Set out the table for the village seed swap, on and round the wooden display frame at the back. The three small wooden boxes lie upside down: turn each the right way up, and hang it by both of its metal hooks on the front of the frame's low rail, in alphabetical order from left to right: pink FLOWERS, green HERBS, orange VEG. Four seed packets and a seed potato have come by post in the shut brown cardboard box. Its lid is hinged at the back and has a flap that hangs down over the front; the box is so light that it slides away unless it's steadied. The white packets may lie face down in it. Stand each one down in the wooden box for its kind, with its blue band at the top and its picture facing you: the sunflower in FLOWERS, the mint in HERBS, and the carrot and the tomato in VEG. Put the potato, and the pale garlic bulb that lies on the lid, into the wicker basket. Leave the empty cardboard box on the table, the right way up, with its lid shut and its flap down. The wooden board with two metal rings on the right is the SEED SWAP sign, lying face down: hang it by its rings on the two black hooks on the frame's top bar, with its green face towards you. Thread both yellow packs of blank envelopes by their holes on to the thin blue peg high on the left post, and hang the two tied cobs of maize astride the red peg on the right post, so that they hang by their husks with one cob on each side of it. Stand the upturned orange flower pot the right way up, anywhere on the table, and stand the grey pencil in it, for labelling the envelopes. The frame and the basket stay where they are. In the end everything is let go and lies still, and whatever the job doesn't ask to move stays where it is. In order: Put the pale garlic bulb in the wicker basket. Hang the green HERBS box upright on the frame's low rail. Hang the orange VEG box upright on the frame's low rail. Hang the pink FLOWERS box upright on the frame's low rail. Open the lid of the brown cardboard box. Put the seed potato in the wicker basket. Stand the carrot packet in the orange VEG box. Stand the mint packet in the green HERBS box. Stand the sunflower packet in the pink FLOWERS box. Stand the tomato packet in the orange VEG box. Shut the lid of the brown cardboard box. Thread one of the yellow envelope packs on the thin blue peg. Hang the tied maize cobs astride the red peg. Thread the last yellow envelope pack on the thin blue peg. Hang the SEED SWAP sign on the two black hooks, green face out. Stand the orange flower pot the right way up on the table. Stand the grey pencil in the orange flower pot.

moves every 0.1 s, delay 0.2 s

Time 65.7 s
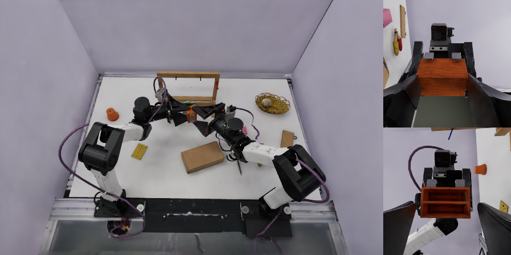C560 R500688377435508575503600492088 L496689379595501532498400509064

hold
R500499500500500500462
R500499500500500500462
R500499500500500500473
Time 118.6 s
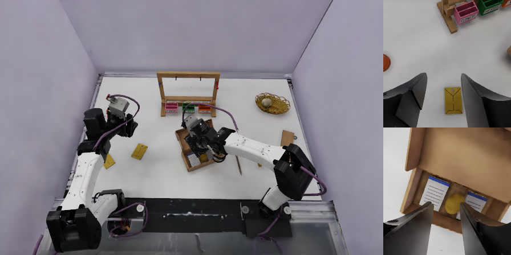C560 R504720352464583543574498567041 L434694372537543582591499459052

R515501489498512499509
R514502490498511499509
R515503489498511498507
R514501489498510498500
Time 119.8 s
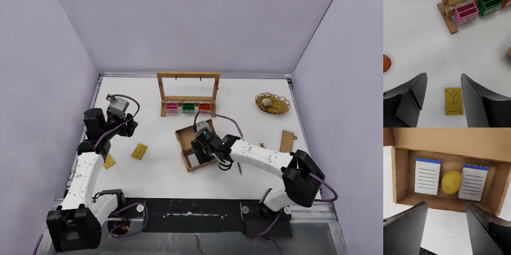C560 R512723346475585546588500548054 L434693372537542583591499459052

R507499496
R506499496
R506499497
R504500498
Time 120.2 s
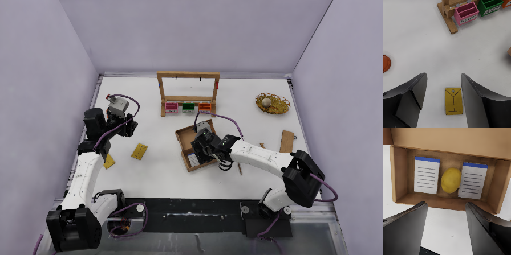C560 R513723346476586546589500546054 L434693372537542583591499459052

R503501499
R501501499
hold
hold
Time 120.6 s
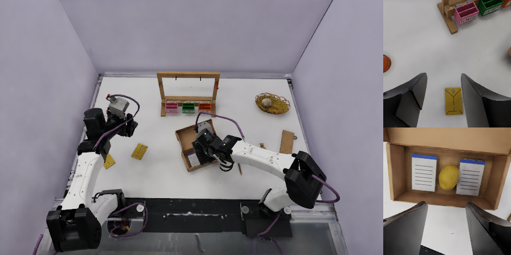C560 R514722345478586546589499545054 L434693372537542583591499459052

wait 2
R499502501500503501500
R498505502501506501500
R497511505502511502500
R495516507503515502500
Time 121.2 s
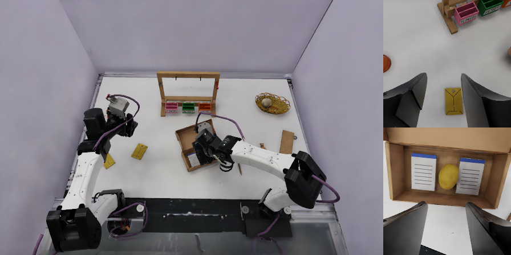C560 R514723345478586547590499544054 L433693372537542583591499459052

R493522512503514502500
R492524515502511502500
R493522516502507502500
R493517515502504502500
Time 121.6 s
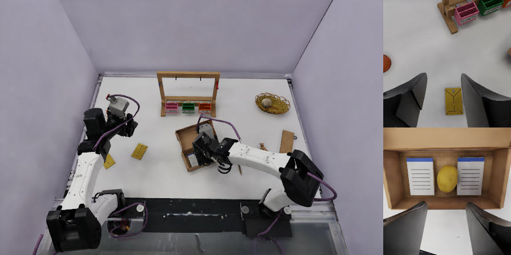C560 R514726345483585550594499534054 L433693372537543583591499459052

R493514515502503502500
R494513514502502501500
R497513514
R498513513
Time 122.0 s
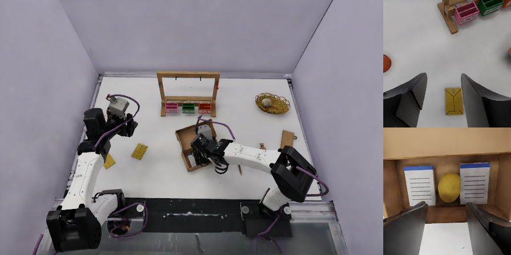C560 R512731347484585551595499532054 L433693372537543583591499459052

R499511512
R500511512
R500511512
R501510511
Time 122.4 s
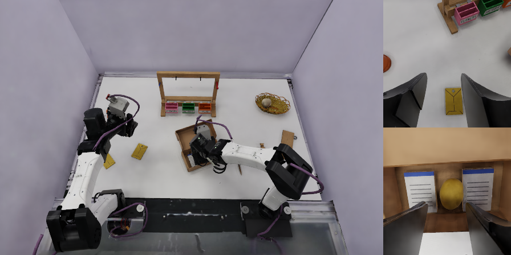C560 R511733348484584551595500531054 L433693372537543583591499459052

R502508510
R502507508
R502506508
R502506507
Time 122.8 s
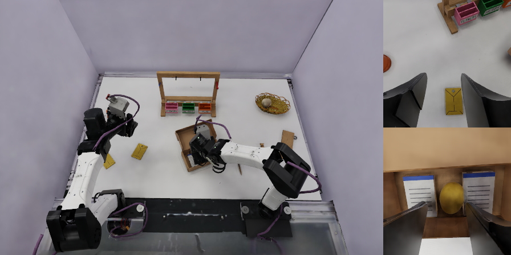C560 R510734349484584552595500530054 L433693372537543583591499459052

R502506507
R502505506
R501503504
R501501502
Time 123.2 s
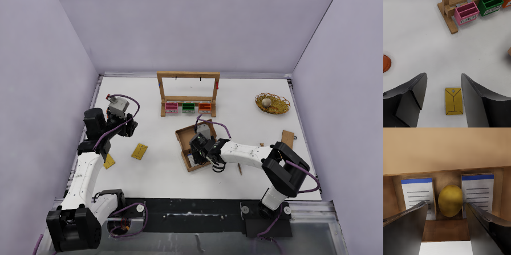C560 R511735351484584552596500530054 L433693372537543583591499459052

hold
hold
hold
hold
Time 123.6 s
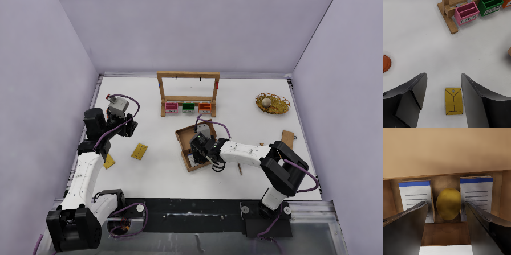C560 R511736351484584552595499530054 L433693372537543583591499459052

R500500500500501500467 L505501496499498500500
R500500500500501500467 L510503492498497500500
R500494499500501500476 L521505483495493499500
R500489498500500500489 L531509473492491499500
